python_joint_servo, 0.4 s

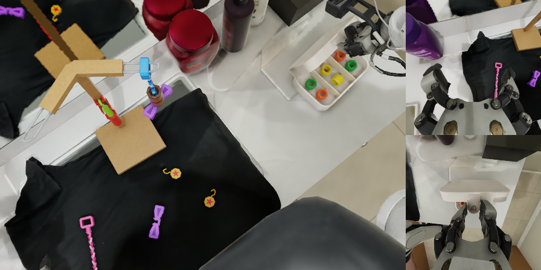R joints -146 -23 156 -115 -10 -3 71, 325 -500 173, 41 6 -91, 13 -99 0, 28. L joints 109 -79 -122 -134 52 -28 -60, 361 352 169, 80 -20 -56, -25 -97 -2, 120. Camera 211 -7 980, 17 -13 -98, -61 -79 0
right.servo_j([-2.540, -0.408, 2.730, -2.001, -0.176, -0.057, 1.232])
right.gripper.move(0.028)
left.servo_j([1.898, -1.383, -2.134, -2.331, 0.906, -0.495, -1.047])
left.gripper.move(0.120)

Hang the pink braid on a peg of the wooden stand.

right.servo_j([-2.540, -0.402, 2.729, -1.999, -0.174, -0.055, 1.230])
right.gripper.move(0.055)
